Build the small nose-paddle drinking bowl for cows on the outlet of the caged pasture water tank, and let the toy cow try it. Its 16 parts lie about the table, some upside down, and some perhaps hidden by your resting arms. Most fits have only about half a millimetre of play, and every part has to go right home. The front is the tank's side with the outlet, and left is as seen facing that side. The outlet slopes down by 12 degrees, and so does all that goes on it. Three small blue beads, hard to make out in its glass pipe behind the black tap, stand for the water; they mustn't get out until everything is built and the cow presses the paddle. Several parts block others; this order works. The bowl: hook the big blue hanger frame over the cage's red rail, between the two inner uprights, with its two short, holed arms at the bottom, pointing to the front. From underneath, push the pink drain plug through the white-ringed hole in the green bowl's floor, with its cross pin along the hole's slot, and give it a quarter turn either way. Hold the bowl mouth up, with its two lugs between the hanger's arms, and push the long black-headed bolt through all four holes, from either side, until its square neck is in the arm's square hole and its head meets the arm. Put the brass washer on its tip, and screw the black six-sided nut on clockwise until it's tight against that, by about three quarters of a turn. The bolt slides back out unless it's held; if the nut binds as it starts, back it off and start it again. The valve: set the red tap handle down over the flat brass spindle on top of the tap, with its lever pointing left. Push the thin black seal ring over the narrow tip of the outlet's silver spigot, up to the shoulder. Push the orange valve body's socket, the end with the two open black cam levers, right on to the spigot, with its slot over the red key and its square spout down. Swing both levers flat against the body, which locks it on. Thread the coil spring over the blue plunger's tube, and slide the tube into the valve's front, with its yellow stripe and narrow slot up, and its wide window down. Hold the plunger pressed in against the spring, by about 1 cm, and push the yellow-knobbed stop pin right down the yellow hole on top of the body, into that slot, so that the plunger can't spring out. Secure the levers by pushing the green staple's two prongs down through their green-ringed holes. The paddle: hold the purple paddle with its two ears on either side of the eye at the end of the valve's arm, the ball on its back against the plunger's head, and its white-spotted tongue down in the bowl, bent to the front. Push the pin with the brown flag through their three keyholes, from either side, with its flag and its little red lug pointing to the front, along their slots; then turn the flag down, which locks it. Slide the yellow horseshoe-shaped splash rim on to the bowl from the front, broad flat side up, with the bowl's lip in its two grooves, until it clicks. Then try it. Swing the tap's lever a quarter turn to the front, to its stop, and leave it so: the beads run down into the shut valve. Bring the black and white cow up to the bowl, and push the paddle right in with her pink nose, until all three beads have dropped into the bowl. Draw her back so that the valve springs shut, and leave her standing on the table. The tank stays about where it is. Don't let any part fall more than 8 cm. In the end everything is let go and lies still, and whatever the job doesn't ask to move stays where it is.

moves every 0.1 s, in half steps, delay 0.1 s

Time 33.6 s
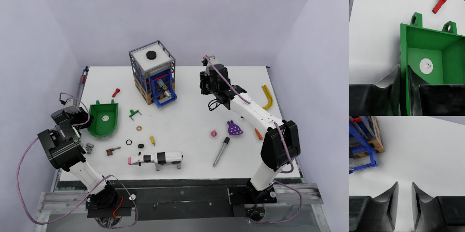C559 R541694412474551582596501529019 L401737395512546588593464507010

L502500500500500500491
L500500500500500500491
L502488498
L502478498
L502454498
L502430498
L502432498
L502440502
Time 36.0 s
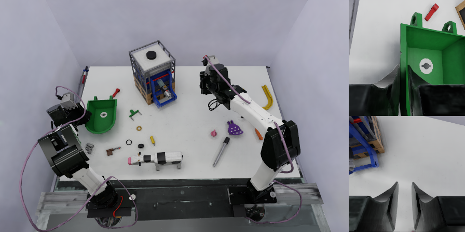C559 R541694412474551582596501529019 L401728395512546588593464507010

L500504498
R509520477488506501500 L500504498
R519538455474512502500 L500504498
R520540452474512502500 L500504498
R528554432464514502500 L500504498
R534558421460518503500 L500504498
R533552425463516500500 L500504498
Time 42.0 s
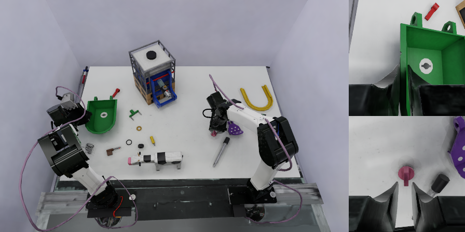C559 R558737372504596528598502479019 L401728395512547588593464507010

R504522507
R503522505
R503518505
R505512503
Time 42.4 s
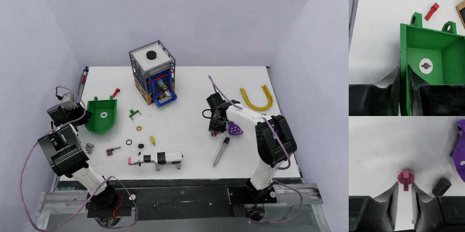C559 R558740373504596527598502479019 L401728395512547588593464507010

R503508503
R502506502
R502506502
R502506502
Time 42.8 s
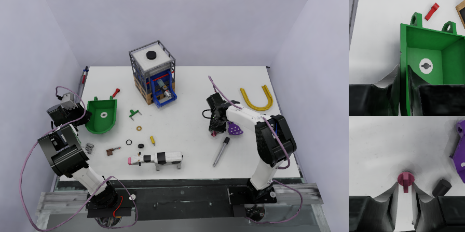C559 R558740373504596528598502479019 L401728395512547588593464507010

R502506500
R502506500
hold
hold
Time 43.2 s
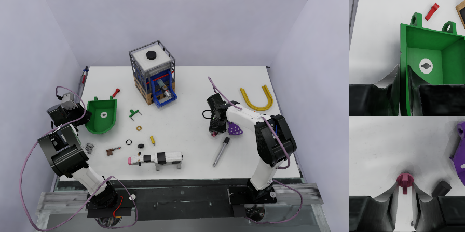C559 R559741373504596528598502481019 L401728395512547588593464507010

hold
R500500500500500500480
R500500498500500500480
R500500498500502500489
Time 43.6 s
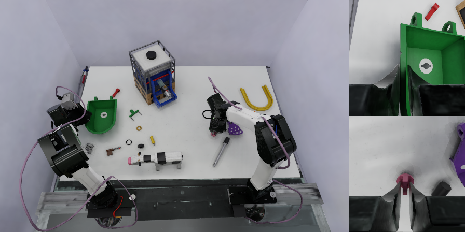C559 R559741373504596528598502481007 L401728395512547588593464507010

R500500498498502498493
R500500498498502500493
R502500498498500500493
R502488498
R500478498
R502454498
R500432498
R497434505
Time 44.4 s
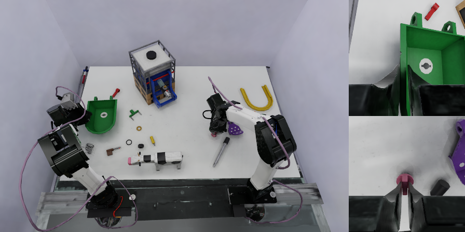C559 R559739372505596526598500481007 L401728395512547588593464507010

R497444507
R498460502
R498464502
R495464507507500503493
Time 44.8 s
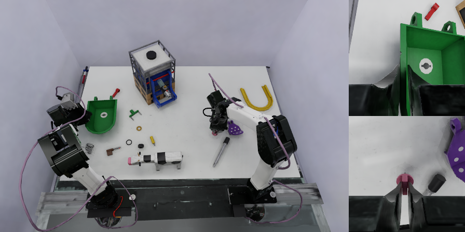C559 R559737372506597524598499481007 L401728395512547588593464507010

R496464509509500504493
R494468510509500504493
R495478507507500503493
R497490505
